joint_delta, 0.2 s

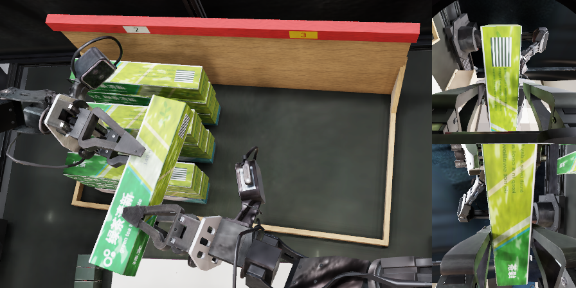R joints 3 -3 42 31 -45 65, 66 12 280, 34 94 0, -1 0 -100, 35. L joints 39 4 31 -109 62 42, 145 11 281, -28 -96 -2, -2 -2 100, 52. Camera -17 -214 850, 29 22 -93, 6 -98 -21

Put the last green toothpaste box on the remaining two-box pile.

R500500500500500500489 L493510493494491499501
